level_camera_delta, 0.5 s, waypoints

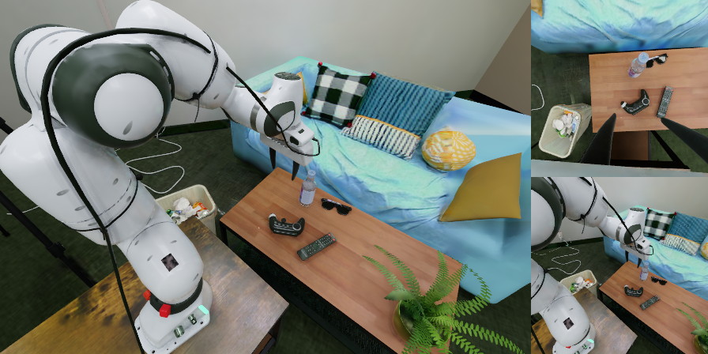R 75 584 623, 4 100 3, 72 -1 -69, 85. Camera 873, 1 70 71, 100 -2 0

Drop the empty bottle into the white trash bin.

R631544594497498504500
